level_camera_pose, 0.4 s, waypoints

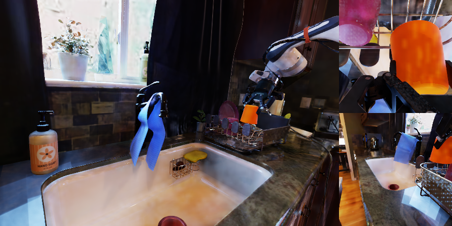R 406 104 785, -48 82 -31, 54 0 -84, 63. Camera 516, 1 18 98, 100 -8 0
R602526446452582469554500416063

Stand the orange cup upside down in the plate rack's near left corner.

R603527447456585471554500416023
